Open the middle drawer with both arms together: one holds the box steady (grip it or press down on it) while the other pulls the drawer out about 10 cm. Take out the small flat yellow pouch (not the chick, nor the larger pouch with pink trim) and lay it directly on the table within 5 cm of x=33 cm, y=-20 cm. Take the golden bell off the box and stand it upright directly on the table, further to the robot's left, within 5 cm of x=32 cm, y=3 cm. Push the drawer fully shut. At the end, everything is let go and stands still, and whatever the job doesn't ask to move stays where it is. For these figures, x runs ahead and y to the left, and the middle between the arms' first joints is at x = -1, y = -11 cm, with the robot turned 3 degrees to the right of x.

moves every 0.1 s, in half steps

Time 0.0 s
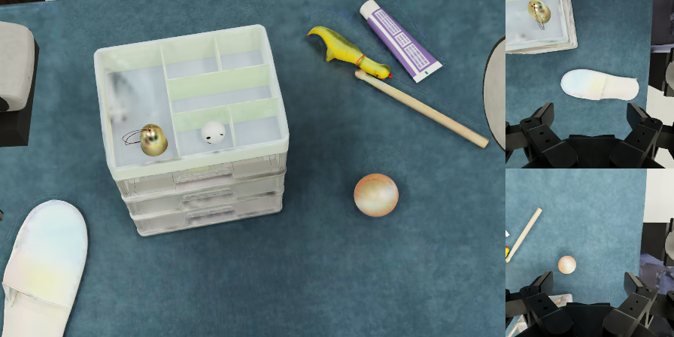C564 R561640316500600501504501400085e565556197 L434640311500600501505501400085e441556193

R478514497504484499495 L512502520
R456528496508470497495 L523506539
R436542494513456496492 L533508557
R427554487515450494500 L543514570
R426556482515448494492 L551520577
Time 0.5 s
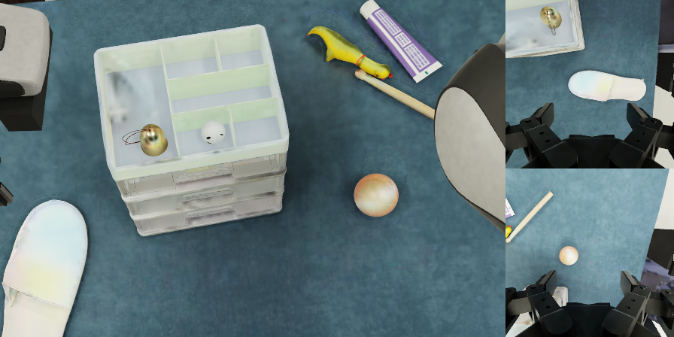C564 R552645318501600506524506403076e567556197 L437639317499600503504503400085e441554197

R430554479515446494495 L552522581494498497500
R434552479517446494491 L552524581494496497500
R434550479517446494495 L552522581495496495500
R436550482517446494492 L552520581495496495500
R436548482517446494500 L552520579495496495500
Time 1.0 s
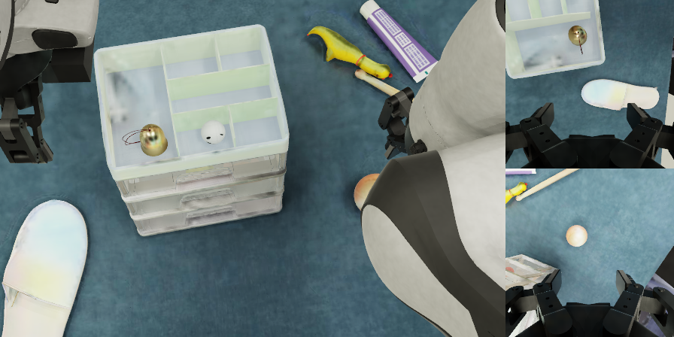C564 R538654316500599516555513417065e572557197 L444642329498600503503503400085e441550211

R438550484517446494492 L552520579495496495500
R437550486515446494495 L552520579497496496500
R437554488515446492491 L552520579497496496500
R435558492515446492495 L552520579497496496500
R430564493516446488492 L550522579497496496500
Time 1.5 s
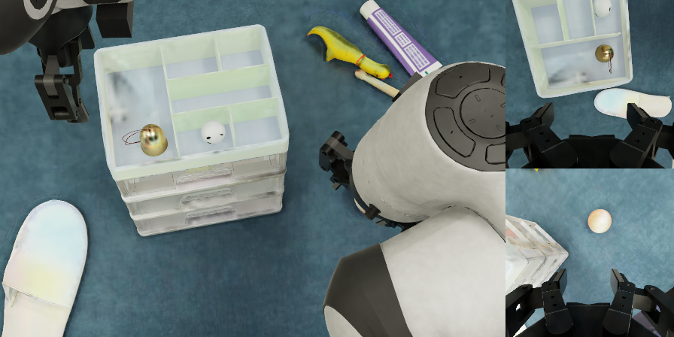C564 R525661314495596527579520442053e574556200 L451643341499600502503502400085e442548224

R426570495516448486500 L548524581497496496500
R424574496516452484492 L539530577496492498486
R422576498516454482495 L531532573494488497486
R437564500512466485500 L521530557496488498488
R439566502514470486495 L513532556496486499484
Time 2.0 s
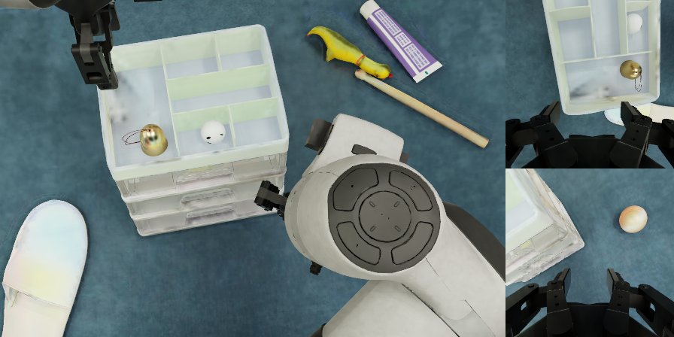C564 R511671313495593538594518469044e566552210 L456646352500600501507501400070e442549237

R439566506516470486495 L507534555496484499484
R449554508513476490500 L506528547498486500486
R439558506511474489500 L502532551498486502484
R432560510513470490500 L499534552498484502484
R438550510511474491500 L496532546498486502486
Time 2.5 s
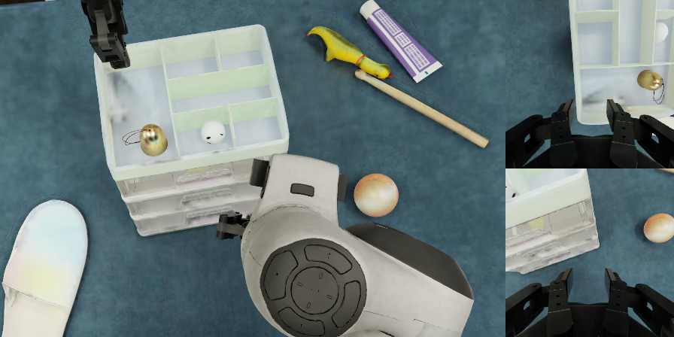C564 R502679313495588547598513487040e550551216 L457649358501600501514500401040e442550244

R433556508513472490492e362536525 L495526536498490504500
R427562507515468490492 L492520527498494504500
R439550506513474490493e368558493 L492512519499496504500
R450544516518474488500e366572475 L492510515
R461538523520478486500 L493508511
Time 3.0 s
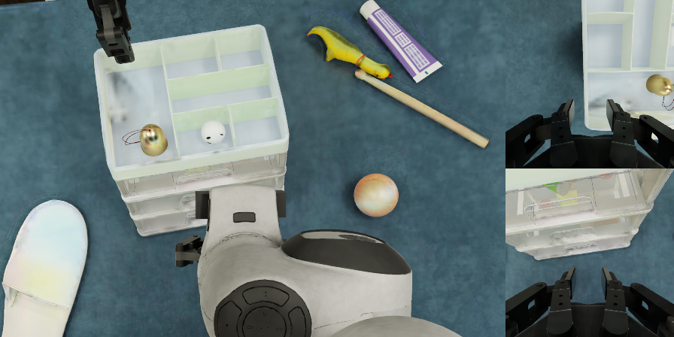C564 R488690312488585551599509508032e527558220 L458652361502600500517500401039e442551248

R468532528522482487500 L491510511
R476526527520486486500 L493510511
R482522528515490490500 L497508510
R486516530513494492500 L499506506
R488512531509496495500 L499502504
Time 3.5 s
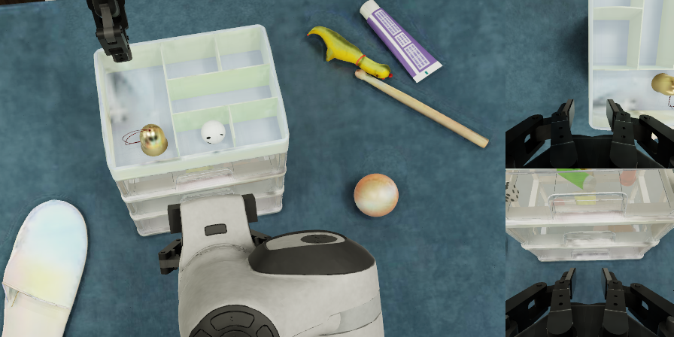C564 R483694315488582556599503516032e514568215 L457653362500600500518500402039e442551250

R488510531506498497500
R489510527504498497500
R489510525504498497500 L500498498
R489512523504496497500 L501498496
R491510521504496497500 L501498496
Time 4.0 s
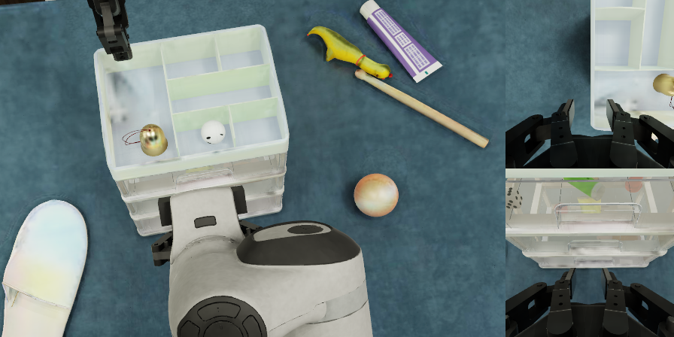C564 R481695319488581558598501518032e510570216 L457653363500600500518500402039e442551250

R496510518504498497500 L501498496
R500508514 L501498496
R501506510 L501498496
R501506508 L501498496
R501506508 L501498496
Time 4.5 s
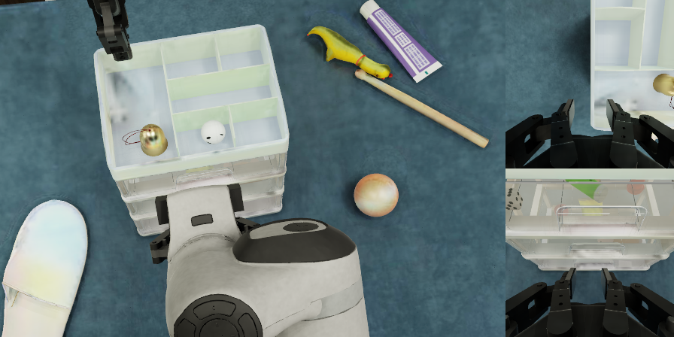C564 R480695320489580558598500518032e509572216 L457653363500600500518500402039e442551250

R501504508 L501498496
R501504506 L501498496
R499502504 L501498496
L501498496
L501498496
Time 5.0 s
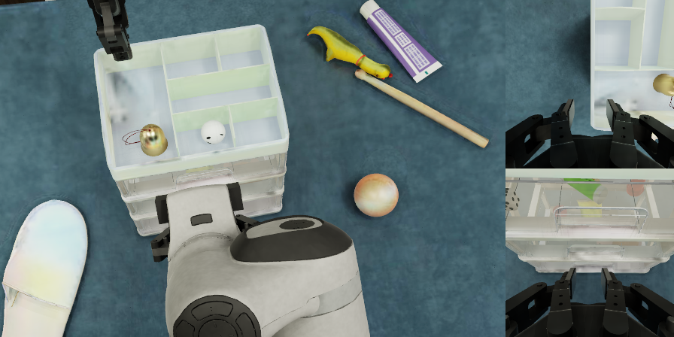C564 R480696321489580559598499519032e507574216 L457653363500600500518500402039e442551250

L501498496
L501498496
L501498496
L501498496
L501500496
L501500496
L501502496
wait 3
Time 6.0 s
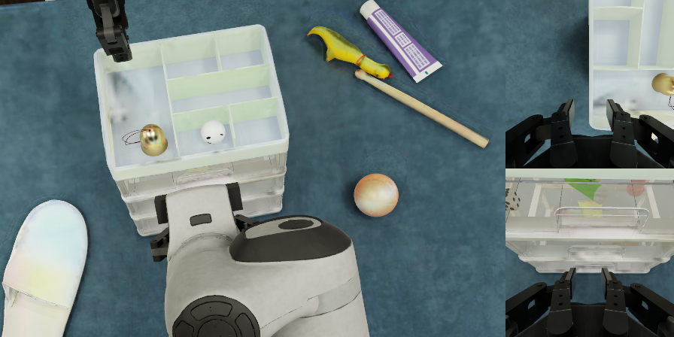C564 R480696321489580559598499519032e507574216 L457653362500600500518500402039e442551250

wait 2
R505498505 L502506500
R509496509 L506514501
R512496516 L508520501
R513494522 L510524503
R510496517 L509522507
R504496519 L509522509
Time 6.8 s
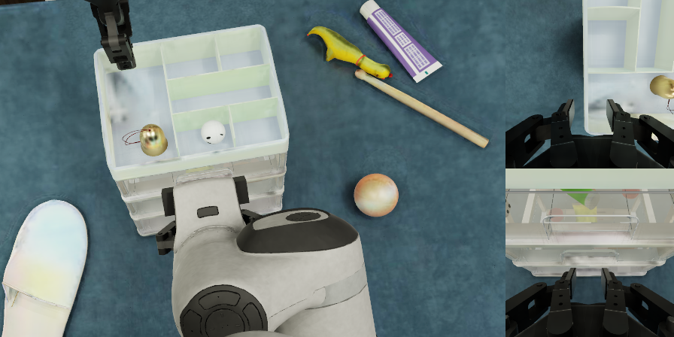C564 R482696323489580559598500517032e506574218 L458655361500600499518499402039e442551250

R500496518 L509524511
R496496518 L508524513
R496498518 L508520513
R495500520 L506518515
R496502516 L506514517
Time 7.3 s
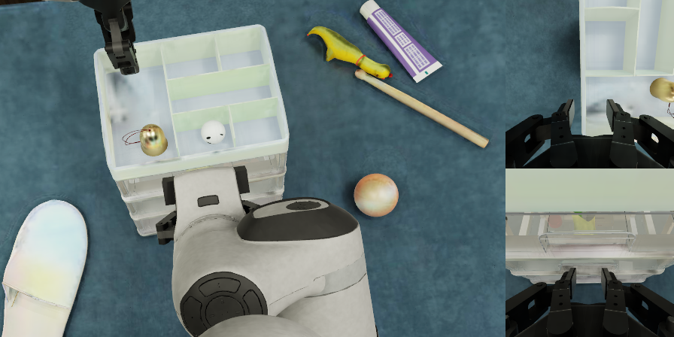C564 R482695326490580560599500517032e506574220 L458656361500600499518499402039e442551250

R497504510 L504514517
R497504506 L504514517
R496504501 L504514517
R496504499 L504514515
R498504500 L502512512
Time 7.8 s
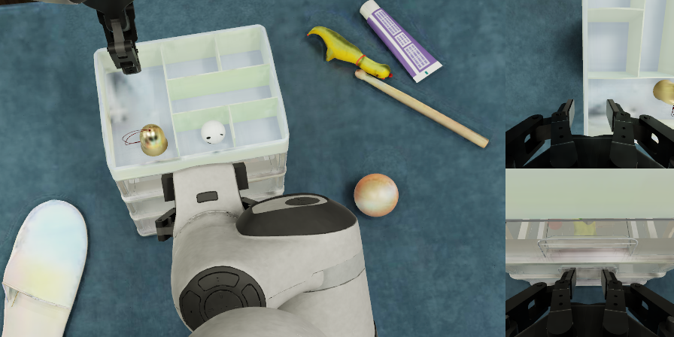C564 R481695327489580560598500517032e505574221 L459658361500600500518500402039e442551251

R498502502 L501506510
L501500508
L499494508
L499494506
L498494502
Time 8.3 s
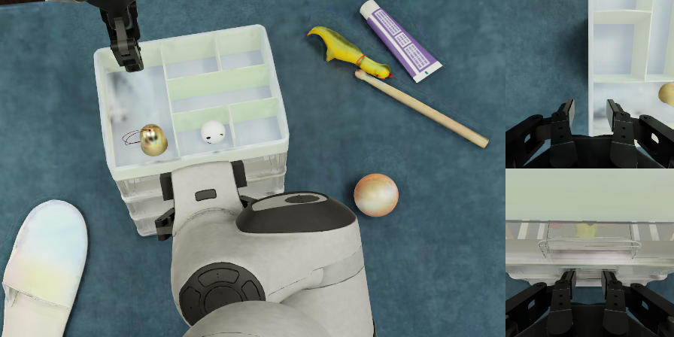C564 R481696327489580559598499519032e505574222 L459658363500600500518500402039e442552252

hold
L499500496
L499500494
L499500494
L499500496
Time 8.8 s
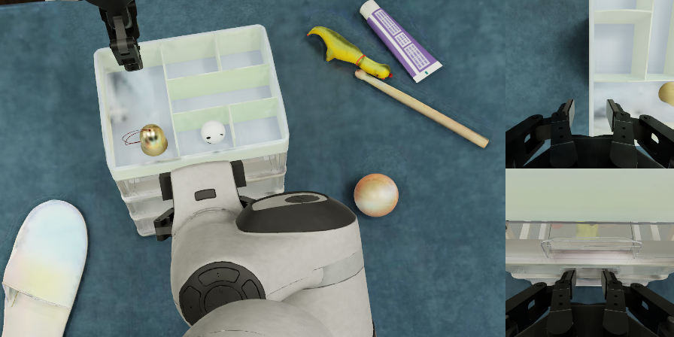C564 R481695327489580559598500519032e506574222 L459658363500600500518500402039e442552252

hold
hold
hold
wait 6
R502500500500500500506 L500500498500498500461
R502500500500500500506 L500500498500498500461
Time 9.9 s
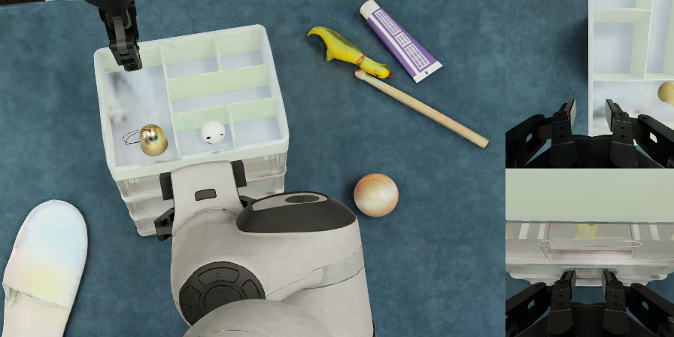C564 R481695327489580559598500519035e506574222 L459658363500600500519500402029e442552252

R502500500500500500514 L500500498500498500464
R500500500500500500509 L500500498500498500479
R500500500500498500517 L500500500500500500494
R500498502500498500510 L500500500500500500495
R498498502500500502508 L500500500500500500495
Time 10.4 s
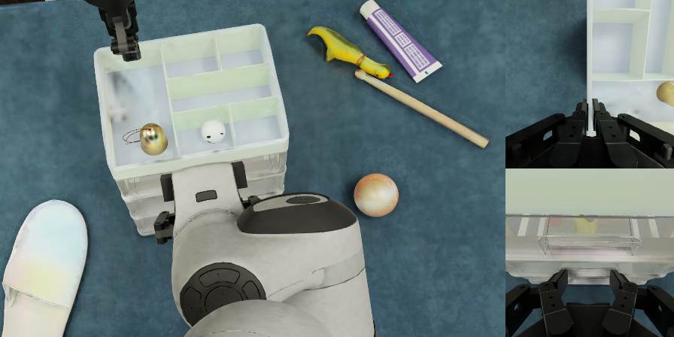C564 R481696327489580559598499519053e506574222 L459658363500600500519500402005e442552252

R498496504 L500500500500500500495
R498494498
R501494490
R504494468
R509494447
R514494425
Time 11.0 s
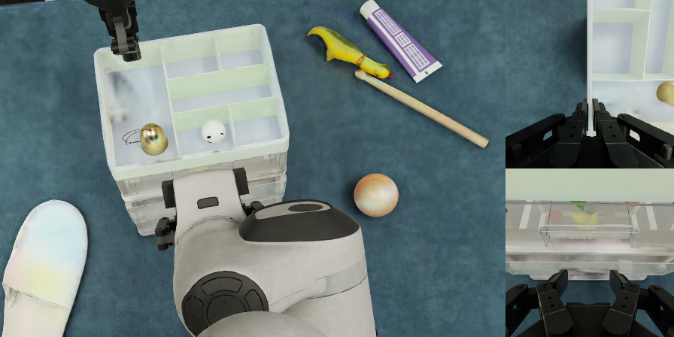C564 R482696324489580559598499519054e507573219 L459658363500600499519500402005e442552252

R516494409
R516496409
R515494417
R511494431
R508494455
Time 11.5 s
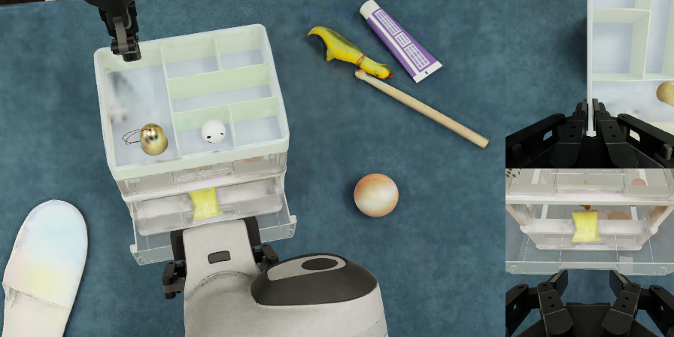C564 R485696310489581558598500519054e512572208 L459658363500600499519500402005e442552252

R505494464
R504494470
R504494472
R504494472
R504494472
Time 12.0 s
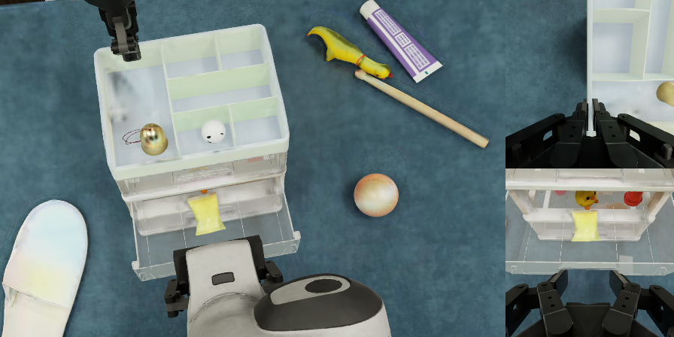C564 R486696305489580558598500519054e515572203 L459658363500600499519500402005e442552252

R503494474
R503494474
R503494478
R500494484
R499494490
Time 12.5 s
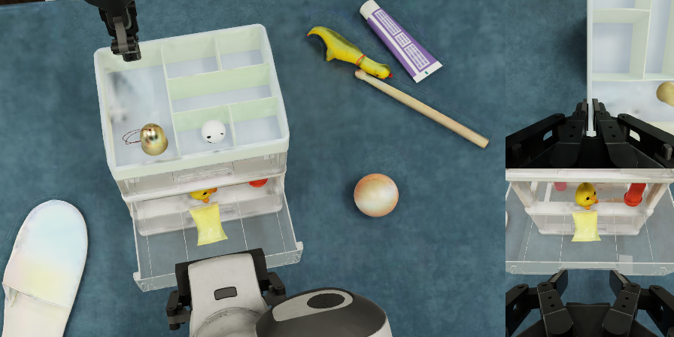C564 R487696301489580558598500519054e518571200 L459658363500600499519500402005e442552252

R499494494
R499494494
R499494494
R499494496
R498496498502500500488
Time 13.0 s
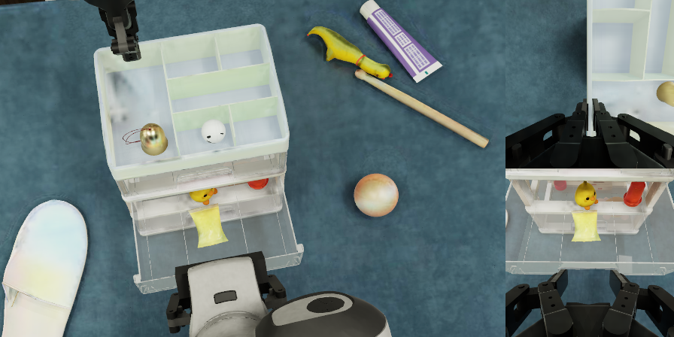C564 R487696301489580559598500519054e519571199 L459658363500600499519500402005e442552252

R498496500502500500488
R498498502502500500488
hold
hold
hold
R500500500
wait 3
R502500488
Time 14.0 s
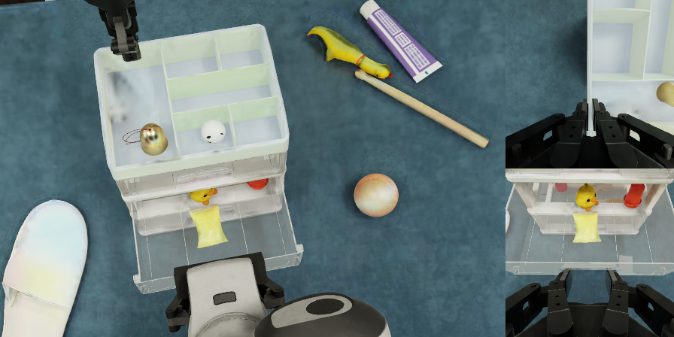C564 R486695300489580559598500519041e520570198 L459658363500600500519500402005e442552252

R505498476
R506486467494498499500
R509474463490498499500
R510450469474494497500
R508436471459490493500
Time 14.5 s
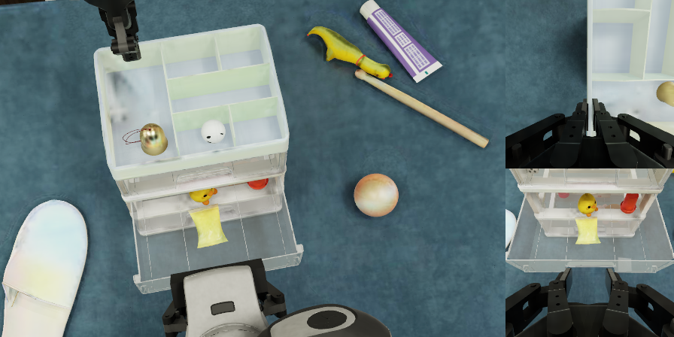C564 R486690298489579561598499518041e528566195 L459658363500600500519500402005e442552252

R506434483447486489500e733364695
R507440491439484486500e721390696
R502464518443486485513e660422688
R494476548453486486513e601448672
R490488547461488487511e559468639
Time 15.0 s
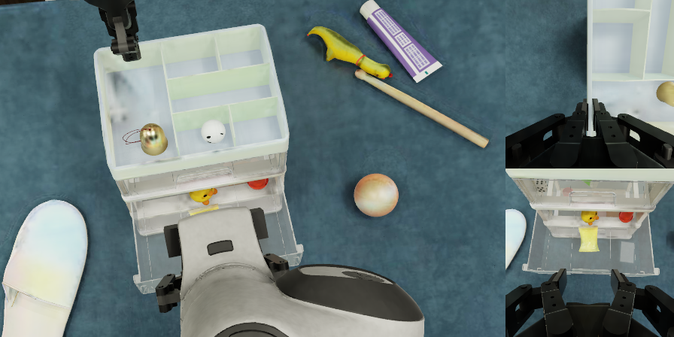C564 R486676300489588545598501522054e557551215 L459658363500600500519500402005e442552252

R481500568473490491509e510480630
R472512577483494494509
R470516563490494499509
R473528553494494497500
R480536548498494498500
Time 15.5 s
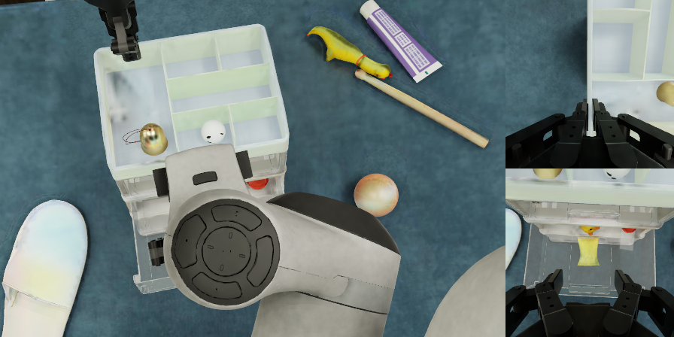C564 R484678309492593536597500524063e557548231 L459658363500600500519500402005e442552252

R484538546
R483528536
R478524529
R477520525501496506500
R477518523501496506500
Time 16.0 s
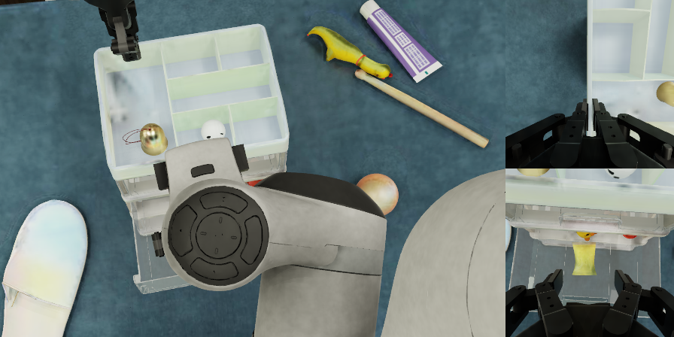C564 R485683313493593536597498524063e553549239 L459658363500600500519500402005e442552252

R479518524501496506500
R481518524501496504500
R481518524
R479518522499498506500
R479512520499498506500
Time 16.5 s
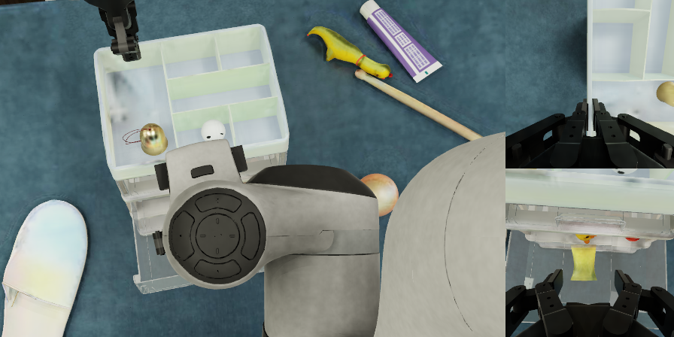C564 R484686315493593536597498524063e552550245 L459658363500600500519500402005e442552252

R480506516499496506500
R482502516501496506500
R484498514501496506500
R484498512501496506500
R484498512501496506500
